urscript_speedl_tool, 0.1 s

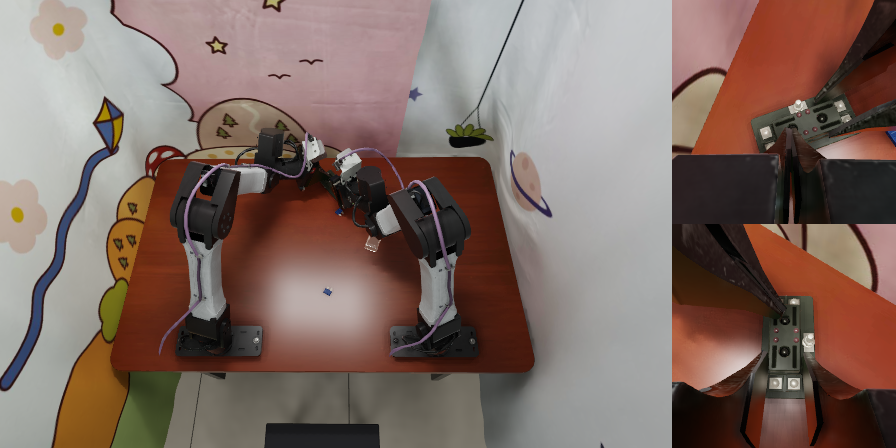R -13 938 598, -56 36 75, 80 0 60, 28. L -48 926 626, 88 39 28, 28 6 -96, 0. Camera 970, -2 89 46, 100 2 0

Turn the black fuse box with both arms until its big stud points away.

speedl(in_tool([-0.003, 0.002, 0.007, 0.49, -0.05, -0.14]), a=5) # right
rq_move(209) # right
speedl(in_tool([0.001, -0.035, -0.025, 0.18, 0.03, -0.02]), a=5) # left
rq_move(254) # left
